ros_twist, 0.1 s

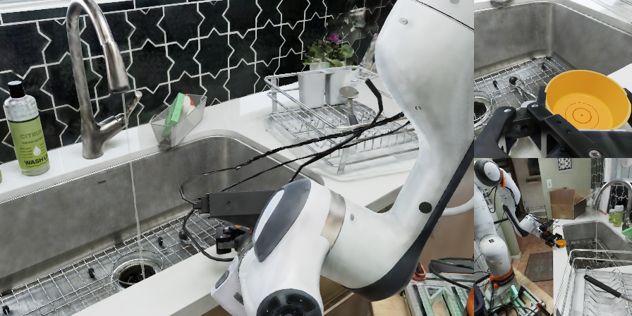R 392 -133 251, 17 -93 -34, -98 -18 0, 74. Camera 353 520 733, 9 -88 -46, -99 -11 0

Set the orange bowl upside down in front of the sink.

twist: {linear: {x: 0.000, y: 0.000, z: 0.000}, angular: {x: 0.01, y: -0.01, z: -0.04}}
gripper: {position: 0.034}
